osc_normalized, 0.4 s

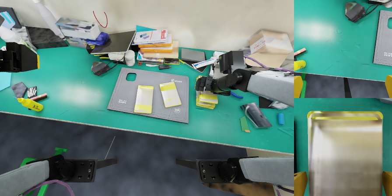R 355 -303 55, 41 -7 -91, -17 -99 0, 84. L 276 347 313, 49 -3 -87, -2 -100 2, 92. Camera 58 1 552, 43 0 -90, 1 -100 0

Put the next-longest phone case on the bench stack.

[-0.003, 0.002, -0.010, -0.004, 0.010, -0.001, -0.56, 0.000, 0.000, 0.000, 0.000, 0.000, 0.000, -1.00]
